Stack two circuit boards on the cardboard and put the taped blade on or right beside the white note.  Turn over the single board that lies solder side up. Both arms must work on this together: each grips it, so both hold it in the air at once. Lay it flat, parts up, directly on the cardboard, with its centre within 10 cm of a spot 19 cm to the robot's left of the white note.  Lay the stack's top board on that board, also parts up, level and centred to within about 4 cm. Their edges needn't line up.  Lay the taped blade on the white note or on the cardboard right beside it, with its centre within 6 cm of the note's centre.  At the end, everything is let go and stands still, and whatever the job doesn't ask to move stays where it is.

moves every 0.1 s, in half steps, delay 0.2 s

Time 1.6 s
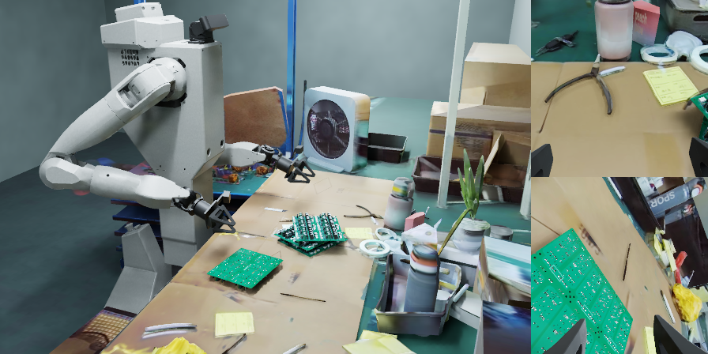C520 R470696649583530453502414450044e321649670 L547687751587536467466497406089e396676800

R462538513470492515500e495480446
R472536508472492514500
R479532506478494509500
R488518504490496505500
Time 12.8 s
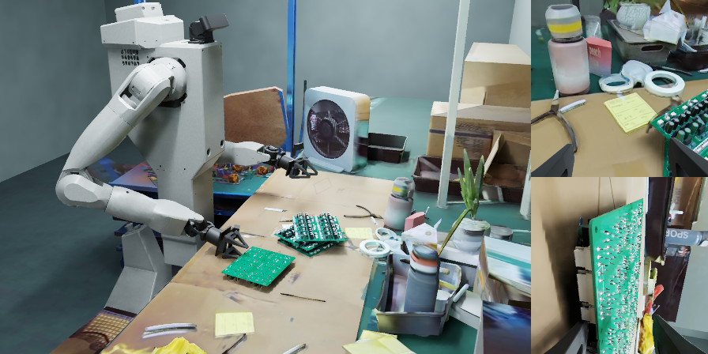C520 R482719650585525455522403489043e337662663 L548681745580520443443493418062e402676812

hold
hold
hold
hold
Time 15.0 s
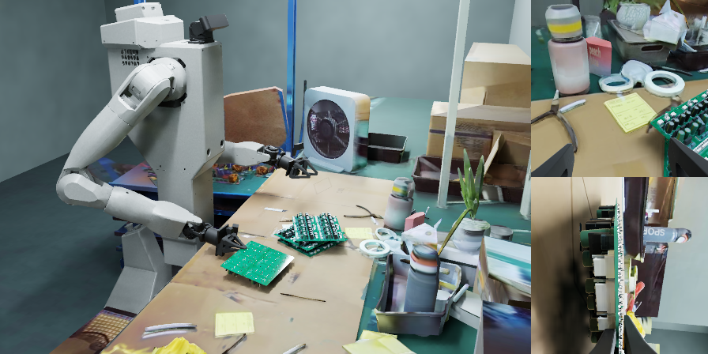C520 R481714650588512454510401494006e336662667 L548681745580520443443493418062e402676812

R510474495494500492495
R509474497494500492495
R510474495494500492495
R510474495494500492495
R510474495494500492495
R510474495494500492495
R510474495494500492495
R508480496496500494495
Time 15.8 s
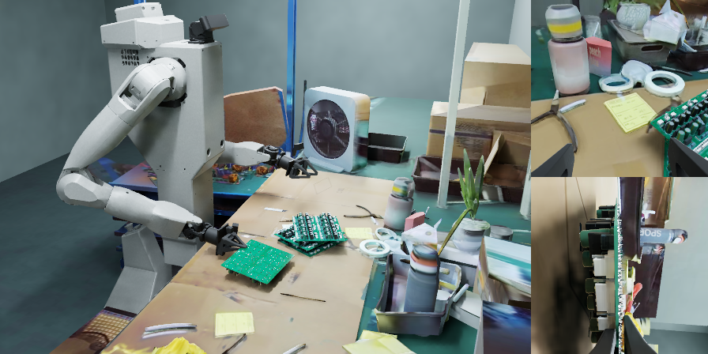C520 R482714650588511454509401495006e336662667 L548681745580520443443493418062e402676812

R504486499
R502494501
hold
hold
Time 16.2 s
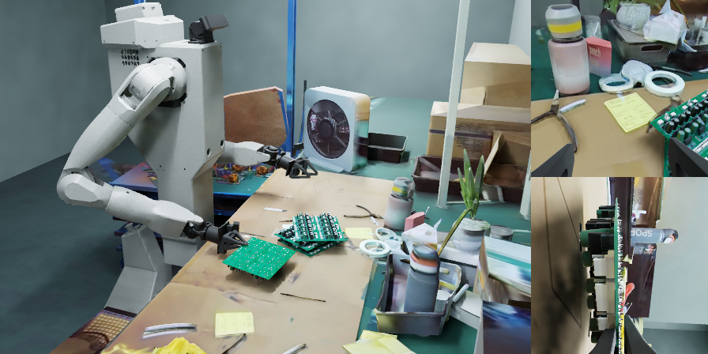C520 R483711650588508453507400496006e336662667 L548681745580520443443493418062e402676812

R504472499506500494495 L502496494499504497500
R509446499513498487495 L501492490495508496500
R516428501520494484495 L502492488496510494500
R519428506527490482495 L504492489496510494500
R513454506521490488495 L503494492497508497500
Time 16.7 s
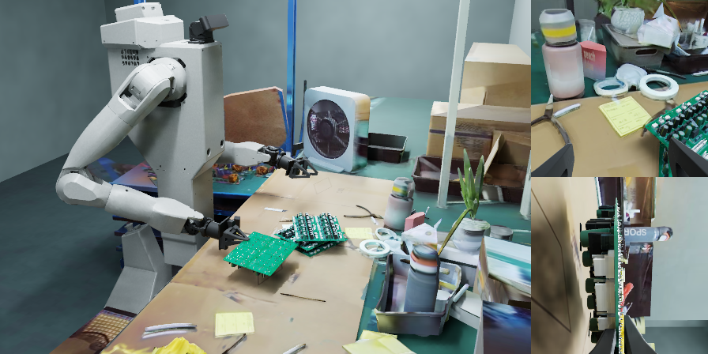C520 R485703649589505455500401488006e335662667 L548680743578517439440492421062e403677812

R515456507520490490495 L503494492497508497500
R520450509527486488495 L504492489497508495500
R514456509518490489495e497492476 L504496493499506497500
R518454510520490490495e502496475 L503492492497506497500
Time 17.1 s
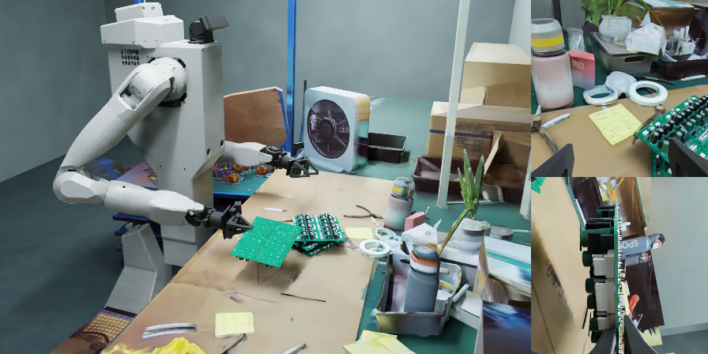C520 R489693650592505462492405470006e334660665 L548679741574513435435492424062e405677814

R525454513531486489495 L502492488496510494500
R535444520534482488495 L504492487496510494500
R539436522534482486495 L506492487496510494500
R540444526535480489495 L503488486496512494500
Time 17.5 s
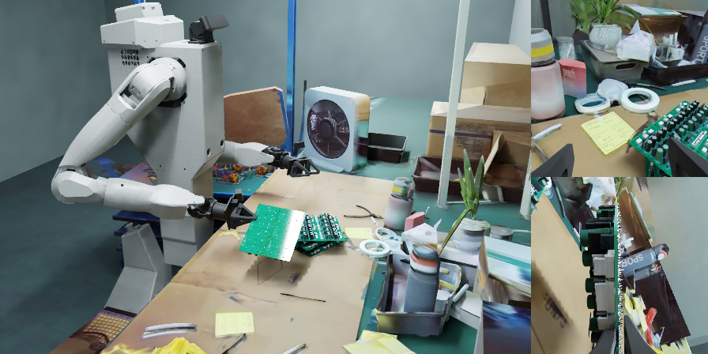C520 R493683652595504470489413453006e335660661 L549677739571509430431492428062e408677815

R537450527535480491495 L503490486496512494500
R539454530535480491495 L504490489496510494500
R539456530537482491495 L504492487496510494500
R540458532536482493495 L503492486496510494500
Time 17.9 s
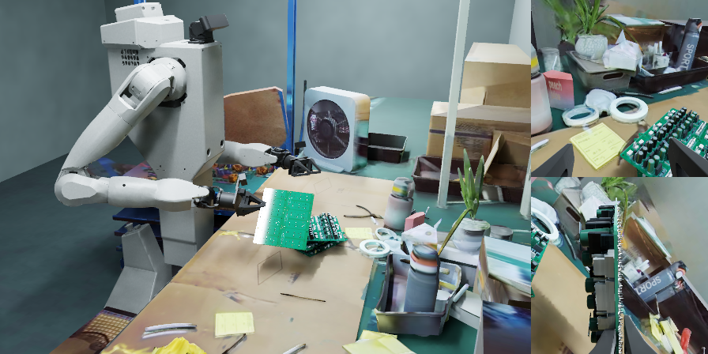C520 R500674657598505483491428431006e339663660 L549675737566504425425493434062e412678817

R541458535536480493495 L504490487496510494500
R540462539538480494495 L504490487496512494500
R539464541538482494495 L504490487496512494500
R538468544538482494495 L504490489497510495500
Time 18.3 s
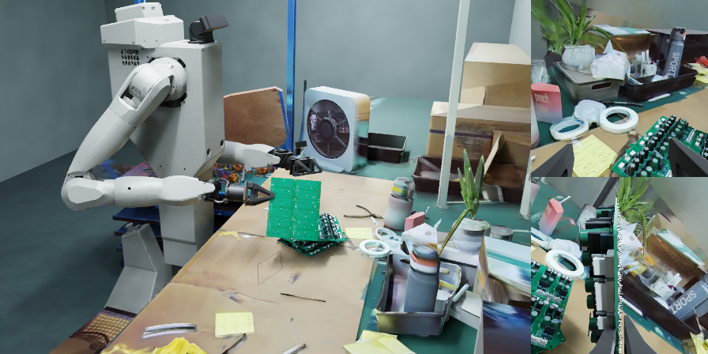C520 R508669662600506495499448415006e345667660 L549673734559498420420493441062e415679817

R537472548539480496495 L504490487496510494500
R536478550539480498495 L503490486496510494500
R536482550538482500495 L504492487496510494500
R537486554540482501495 L504490489496512494500
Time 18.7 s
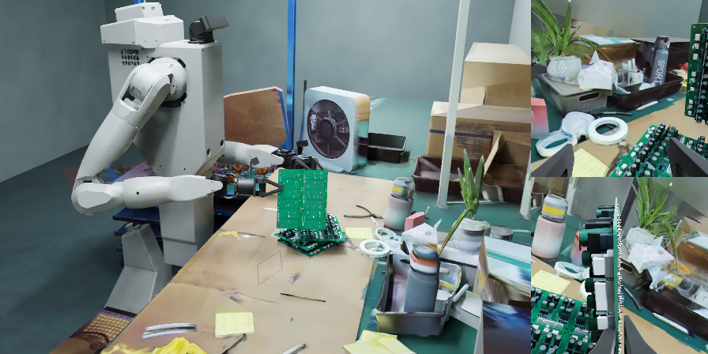C520 R515665670600506507509471405006e352672663 L550671731553494416415495447062e420679818

R535488558540482501495 L504492487496510494500
R533490559540480501495 L506490489496510494500
R533490559540480501495 L503490486496512494500
R530490554537482502495 L504490489496510494500
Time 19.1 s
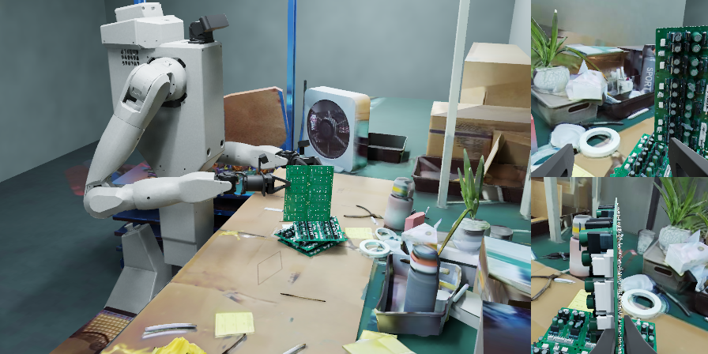C520 R521665680598506519519497402006e360677668 L550669728546489412411496454062e424680818

R526488549532486500495 L505490491497508497500
R520486542528486499495 L503494491497506497500
R511488531518490496495 L502498494
R508488526516490497495 L501498496498502499500
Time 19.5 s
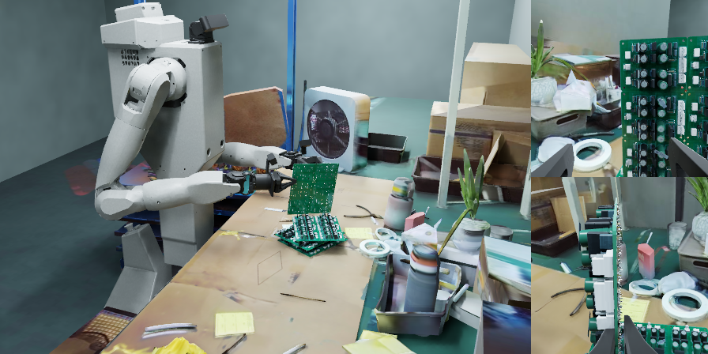C520 R527666687596506527526517405006e366680673 L550668726541485410409498459062e428680818

R508488528516490497495 L499496496498504499500
R509486528518490496495 L502496494
R508484526516492495495 L502496494499504497500
R508486528516490495495 L501498496
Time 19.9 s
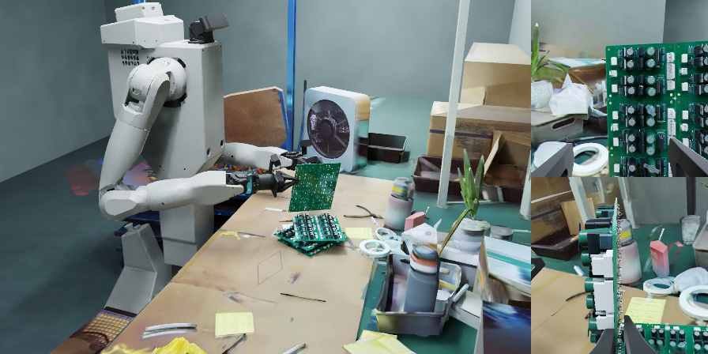C520 R529666689595505530528524407006e369681675 L550667726539484409408498461062e429681818

R506486527516490497495 L501500496501504498500
R506486527516490497495 L501498496
R503484522513492494495
R500484519508494494495
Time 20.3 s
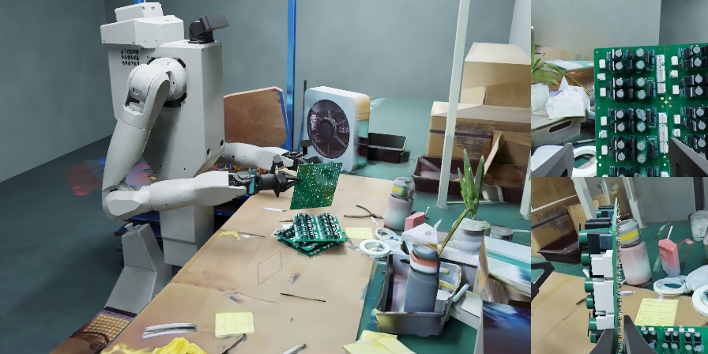C520 R530666692595505532529530409006e371681677 L550667725537483409407499463062e430681818

R499484515508494494495
R497484514508494494495
R497482514506494494495
R497482514506494494495
R497482514506494494495
R497482514506494494495
R497484516506494494495
R497484516506494494495
R499486508506496496495
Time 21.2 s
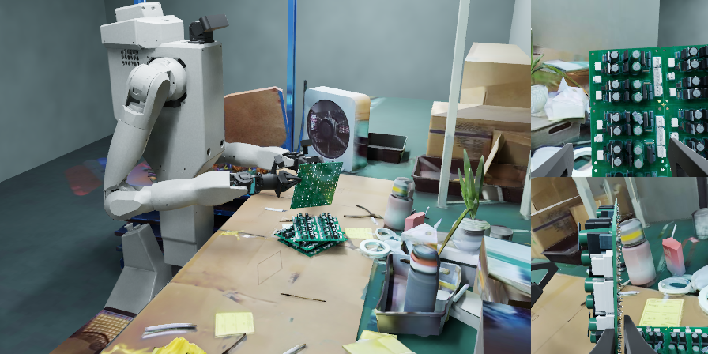C520 R530666693594504534531532410006e372682677 L551667725536483408407500463062e431681818

R499488508506498496495
R499488510506496496495
R499490508504496495495
R497490508504496495495
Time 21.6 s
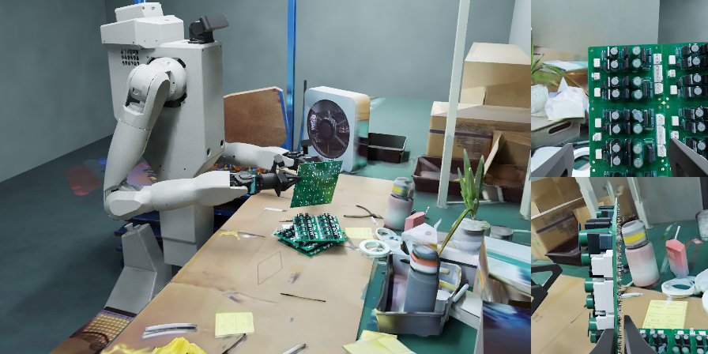C520 R531666693594503534531532411006e372682678 L551667725536483408407500463062e431681818

R497490508504498495495
R497490508505498497495
R497492508505498497495
R497492509503496497495
R497490509504496495495
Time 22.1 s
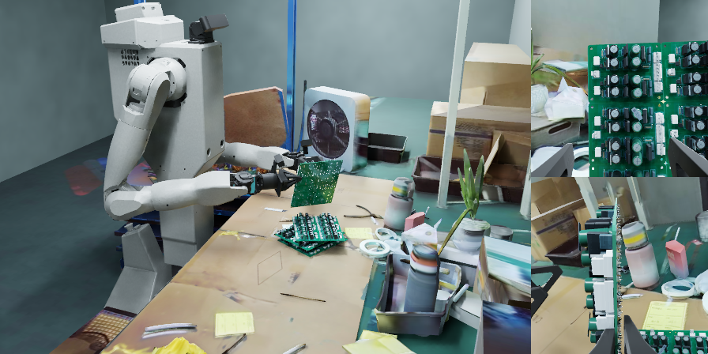C520 R531666693594503534531532410006e372682678 L551667725536483408407500463062e431681818

R497490508504496495495
R497490508503496497495
R497492508503496497495
R497492508503496497495
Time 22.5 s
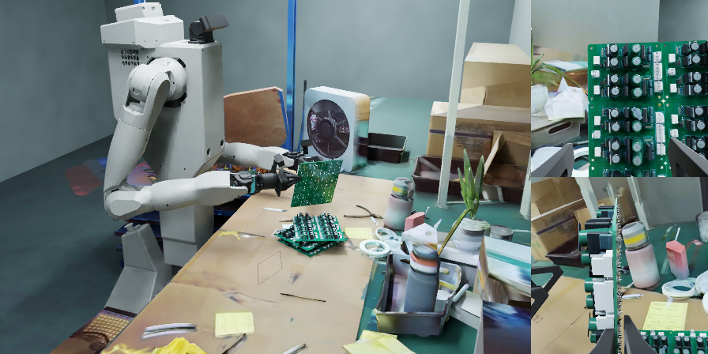C520 R531665693594503534531532411006e372682678 L551667725536483408407500463062e431681818

R497490508504498495495
R497490508506498496495
R497490508504498495495
R497492509505496497495
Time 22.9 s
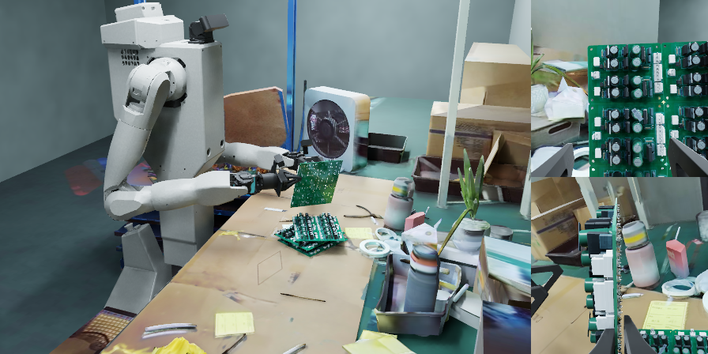C520 R531665693594503534531532411006e372682678 L551667725536483408407500463062e431681818

R497492508503496497495
R497492508503496497495
R497490508503498497495
R497490508503498497495
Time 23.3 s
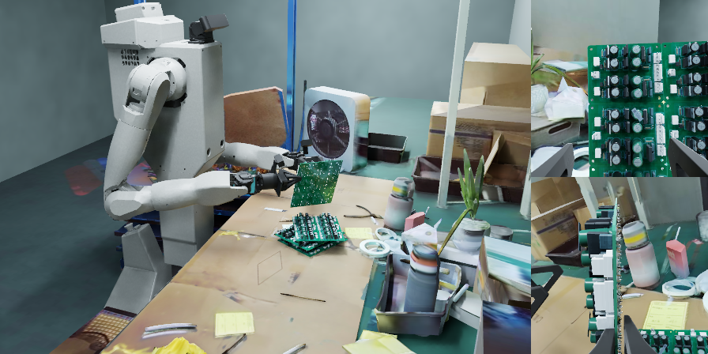C520 R531666693594503534531532411006e372682678 L551667725536483408407500463062e431681818

R499490508504496495495 L510506478498500499500
R499490510506496496495 L516510457496502501500
R497490508506496496495 L516504465
R497490508505498497495 L514498471
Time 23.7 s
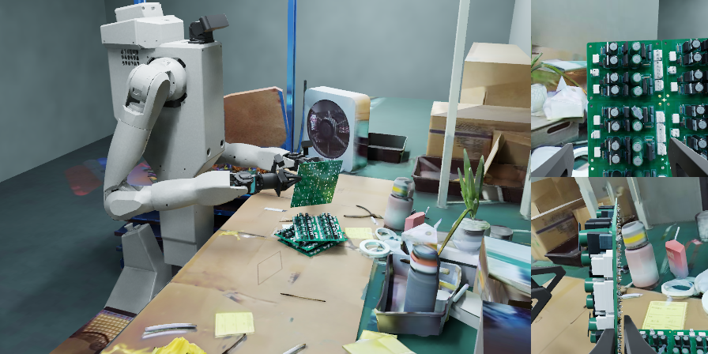C520 R531665693594503534531532411006e372682678 L552669721535483408407499464062e433681816

R497492509503496497495 L513504473
R497492509503496497495 L513506473498500499500
R497490508504496495495 L512504477
R497490508504498495495 L509504480
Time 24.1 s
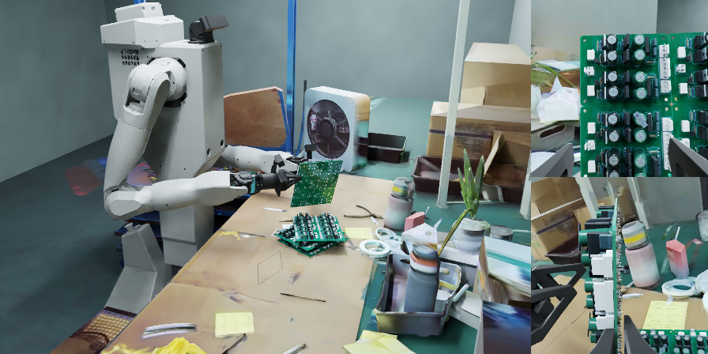C520 R531666693594503534531532411006e372682678 L554670716535482408406498465062e436682812

R499490510504496495495 L508504484
R497492508 L504504489
R497492508 L506502489
R497492508 L506504487
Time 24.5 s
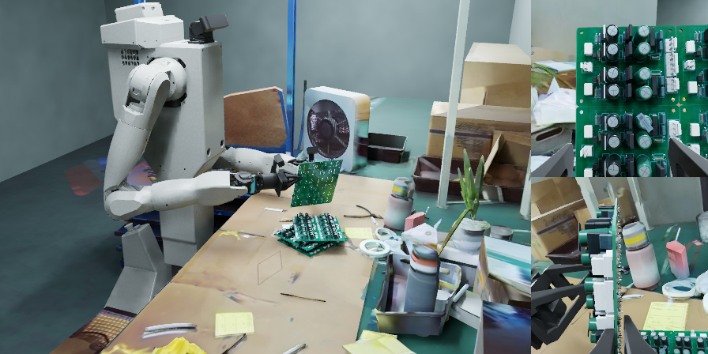C520 R531665693594503534532532411006e372682678 L555670713535481408406498465062e438683809

R497492508 L505504485
R497492508 L505502485
R498494506 L503500491
R499498504
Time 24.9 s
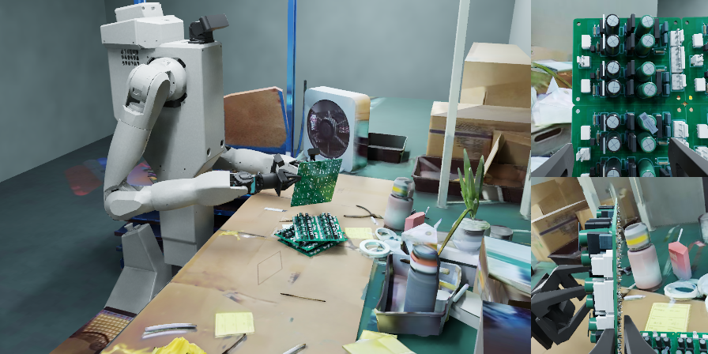C520 R530665694594501535533532411006e372682678 L556671710535481408406498465062e439683808

hold
hold
L502500501501498498466
L500500500501498498466
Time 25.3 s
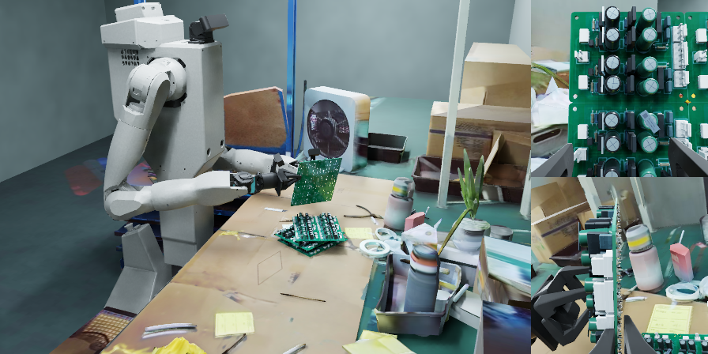C520 R530665694594501535533532411006e372682678 L557671710535481408406498465062e440684807

L500500500500500500480
L504500501499498502490
L504500501500498500490
L504500501500498500490
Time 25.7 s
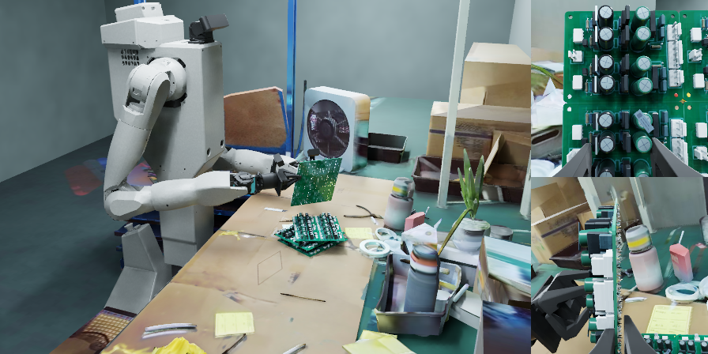C520 R530664694594500535533532411006e372682678 L556671709534481408406499466038e439684807

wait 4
R499500502502500501539
R499498502502500501539
R501506498497502503530
R503516492496504505509 L494490498
R503522491496504507500 L496486499
R503522491496504507500 L498490499
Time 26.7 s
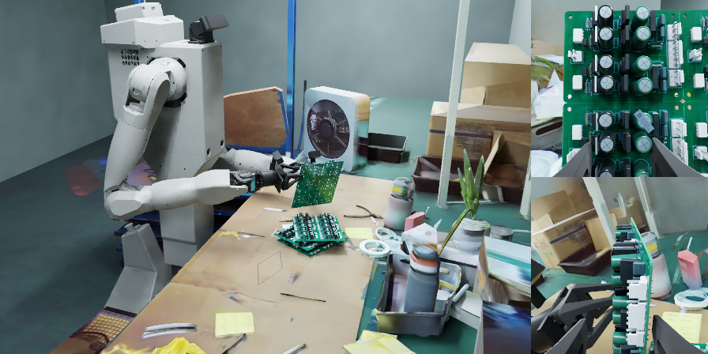C520 R530661696593497537536534413043e372682678 L557674709536483408407498464038e439684807

R504520489496504507500 L498492499
R479520480496504507500 L498492499
R455522470496504507500 L498492499
R439528461494506506500 L498492499
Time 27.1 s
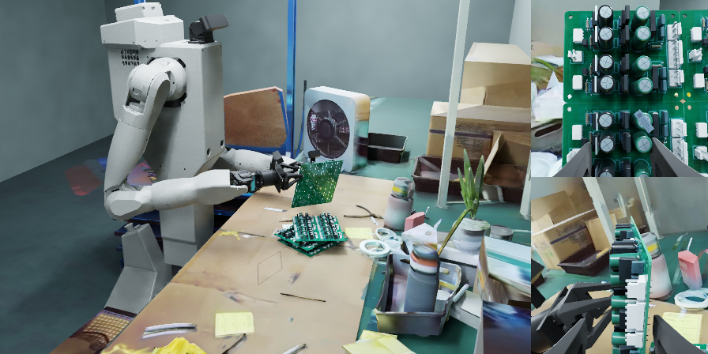C520 R529660695593496537536534413043e370681678 L557673709536483408407498464038e439684807

R439538454491508509500 L498492499
R448538442490514511500 L503490524511498506490
R455536434488520511500 L504490550523494514490
R470534450489518509500 L503492547520496509490
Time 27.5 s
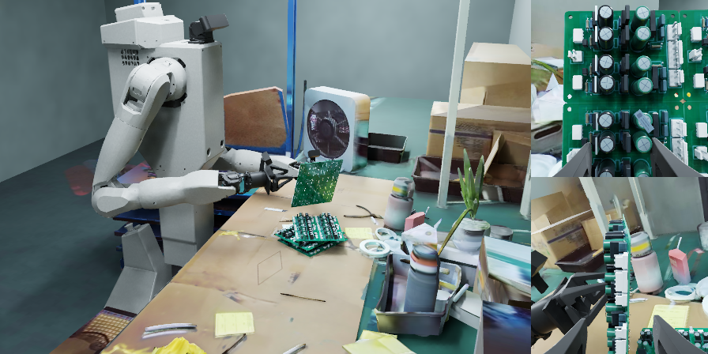C520 R518661688594498533532532411043e360677677 L556672710536485408407496464038e439683809

R470536450488516511500 L504498550523496508490
R466536438486520510500 L505502554529494514490
R471530442487518508500 L499496542521496511490
R468538449488516511500 L502504545522496510490
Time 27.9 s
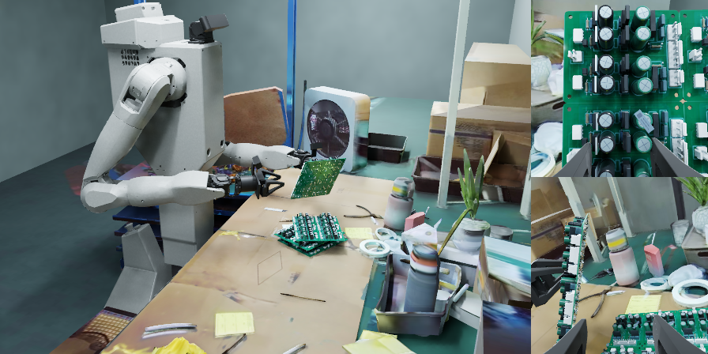C520 R512663677598500521521527406043e351674678 L558671720541504409409494459038e439681817

R465538442486520510500 L507520555527494513490
R470530444489518509500 L503516547522496510490
R468534449490516511500 L504524550522496510490
R465534442488520511500 L503538554527494513490
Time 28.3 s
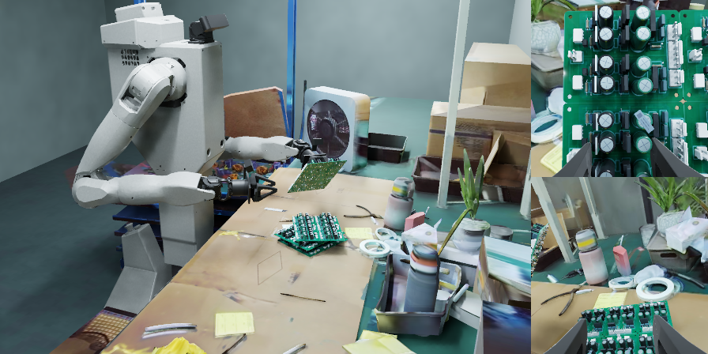C520 R506666668599503511510522403043e345670679 L559673730543521412411494455038e439678825

R469530441487518508500 L501534547523496512490
R482528471493510508500 L503536547521496511490
R493524489495504509500 L505542554525496513490
R497520489496504507500 L506542551524496510490
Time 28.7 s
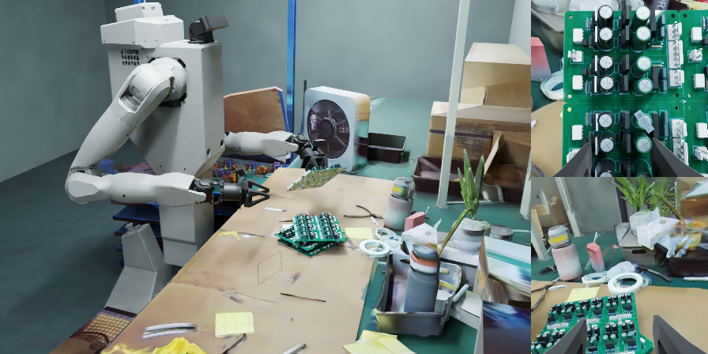C520 R501668661600505503502518402043e340667680 L559680739543538418413492451038e440675833

R498518487496504507500 L507544555524494510490
R498518487496504507500 L508550559525494513490
R498518487496504507500 L505546554523496512490
R498518487496504507500 L505548554525496513490
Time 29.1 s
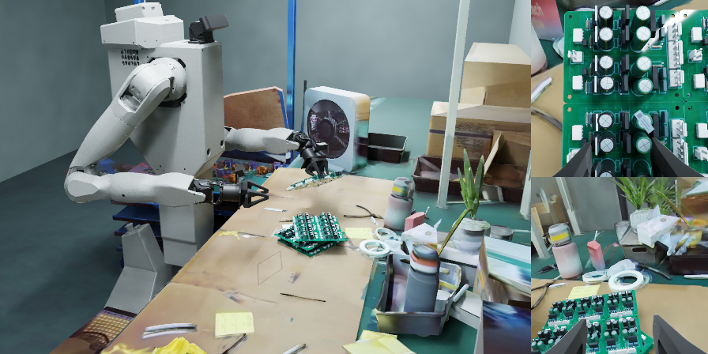C520 R501668661600505503502518402043e340667680 L560687747542552425415493448038e441672838

R498518487496504507500 L506550557527494513490
R498518487496504507500 L506546553526494511490
R498518487496504507500 L508546553524494510490e524474535
R499514491 L508550553525496513490e530472537
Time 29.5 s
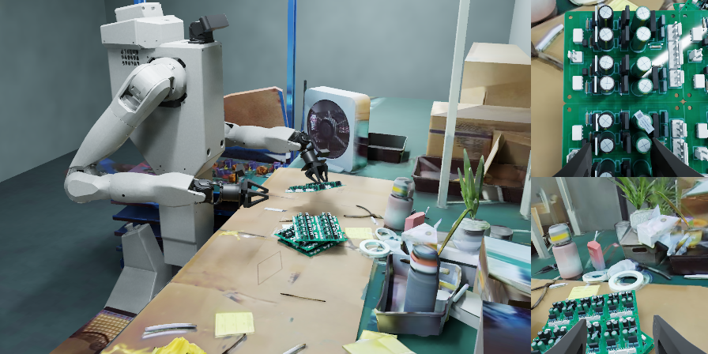C520 R501669661600506503502518402043e340667680 L560698759539569439418495443038e444668844

R497508495 L508550553525496513490
R499506496 L514548551524494510490
R499506496 L511548544522494510490
R499504496 L508548539520496509490
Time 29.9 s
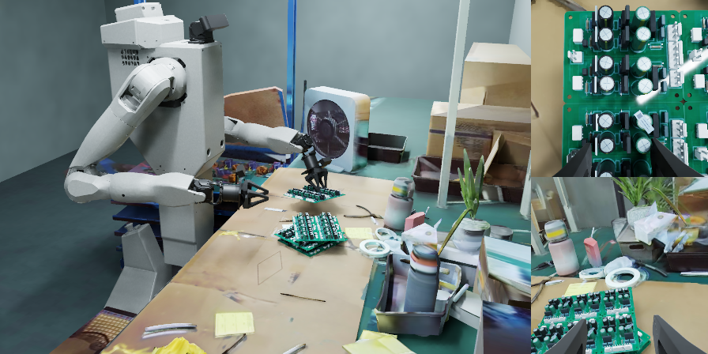C520 R501669661600507502501517401043e340667680 L561708767534580451420497440038e448664849

R499504496 L506528525511498506490e520484515
R499506497 L511520518506498502490e516486514
R499504497 L510520514
L508526513506498500490
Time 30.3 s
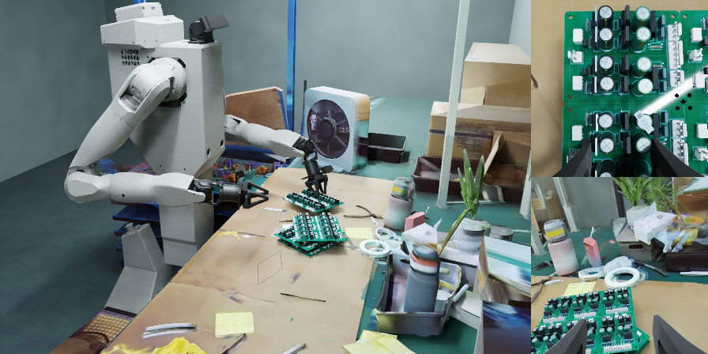C520 R501669660600507502500517401043e340667680 L560716771530585458421498439038e451663850

L503522509
L506516508
L508512509e509490509
L508514509e511488510
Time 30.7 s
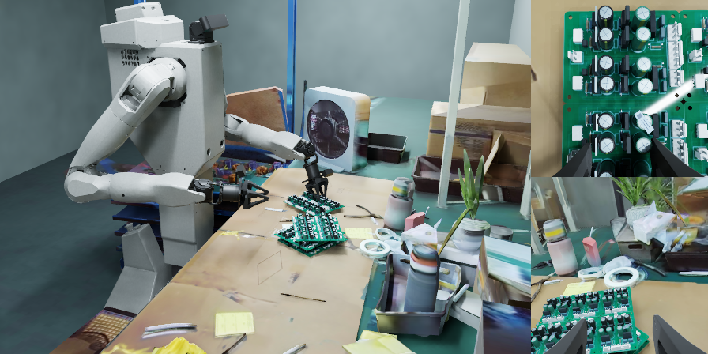C520 R501669660600507502500517401043e340667680 L561720772530587460421499438038e452662851

L504514508
L508514513
L509512511
L508510509
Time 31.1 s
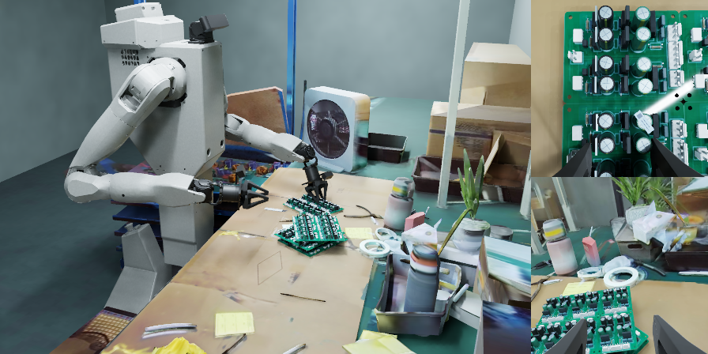C520 R501669660600508502500517401043e340667680 L560722771530586459421498438038e453662851

L509508511e508492507
L509506511e508492509
L510506514
L508508513
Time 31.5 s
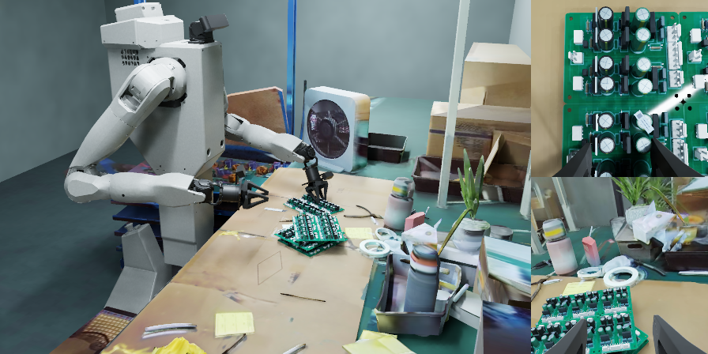C520 R501670660600508502500517401043e340667680 L560722771530586459421498438038e453662851

L506508515
L506508513
L506508513
L506508513
L506506513
L506508515
L506508513
L506506513
L504506512
L504508512
L504508512
L505506510
L506506513
L506506513503500499525
L505506510503500499525
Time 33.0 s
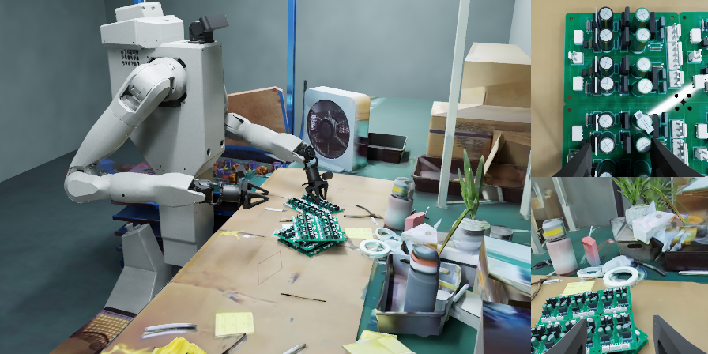C520 R501670660600508502500517401043e340667680 L560722771530586459421498439038e454661852

L503508511504498501517
L499506510
L499506510
L499506510
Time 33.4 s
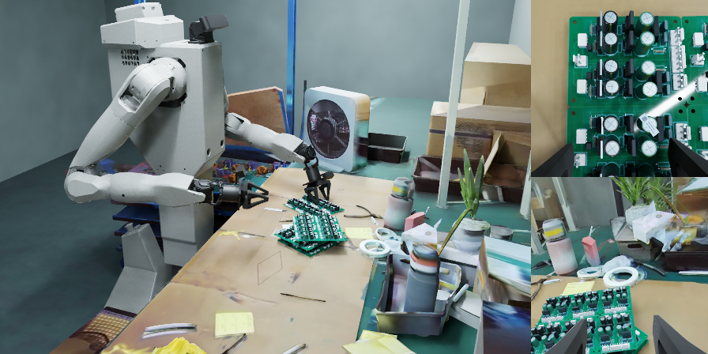C520 R501670660600508502500517401043e340667680 L562722771531585458421499439061e454661852

L497508509
L497474508
L497440508
L500420475501508498500
L497428446501514498500
L496448429500516500500e554482503
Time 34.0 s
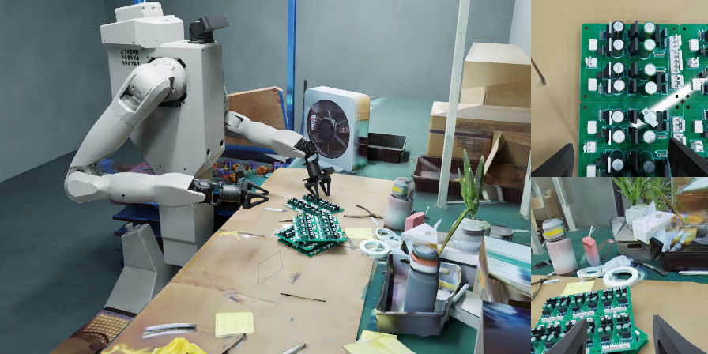C520 R501670660600508502500517401043e340667680 L562713771531586459421500439061e457659853

L502462431498514499500e559482499
L501470433500516500500
L511476466501508496500
L514470465501508496500
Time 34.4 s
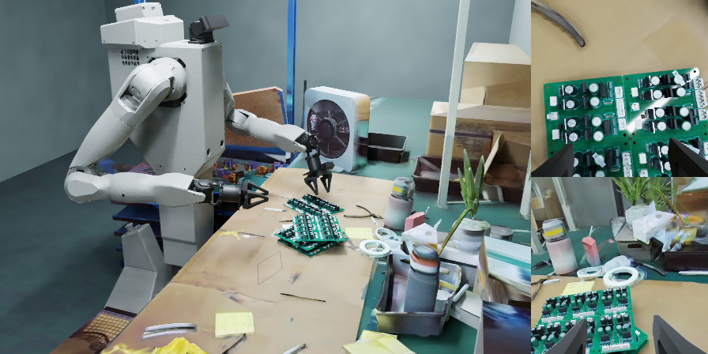C520 R501670660600508502500517401043e340667680 L559706755525586455414498449061e466656854

L504476451501512498500e561472499
L496474429500518500500
L515470461501508496500
L518468460499508496500e552478490
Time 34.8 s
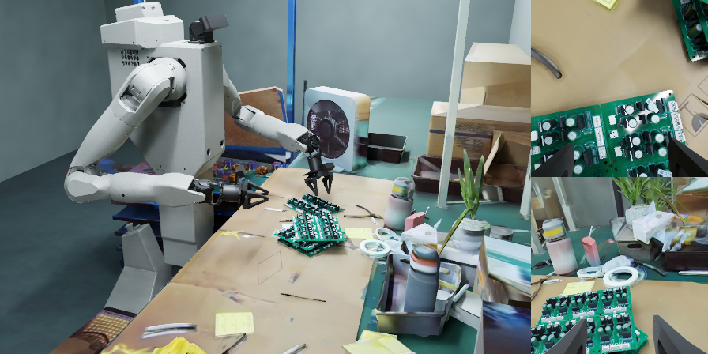C520 R501670660600508502500517401043e340667680 L558703745520586453410498457061e476652853

L506478449501512498500
L500476430500516500500
L508476452498510499500e550482483
L512476451499510497500e549484479
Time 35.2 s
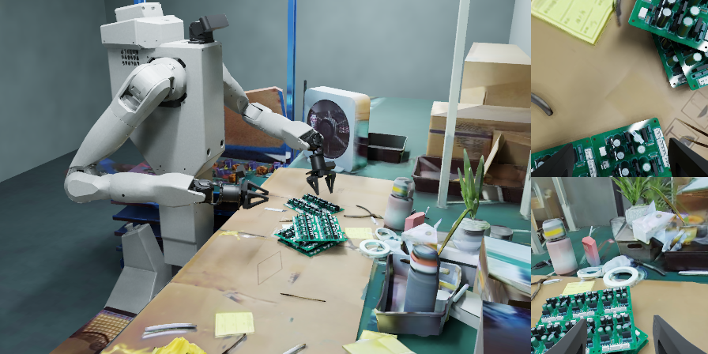C520 R501670660600508502500517401043e340667680 L559699735518585451407499464061e486649850

L509482442501512498500
L506484430501514498500
L505482447499510497500
L504486449498510499500
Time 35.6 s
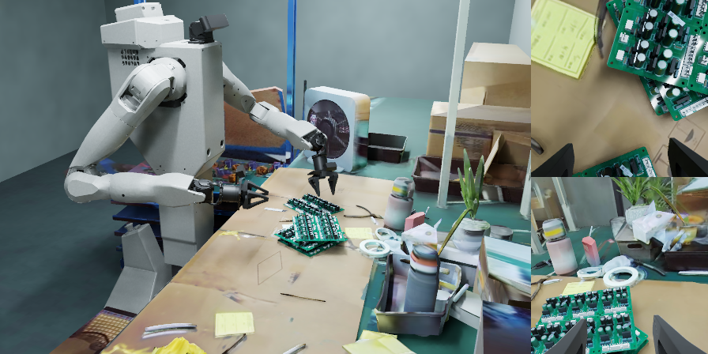C520 R501670660600508502500517401043e340667680 L560696724514585450404499472061e494647845

L499496441500512500500e544490462
L501496429501514498500e554486453
L508484446499510497500
L510482444496510499500
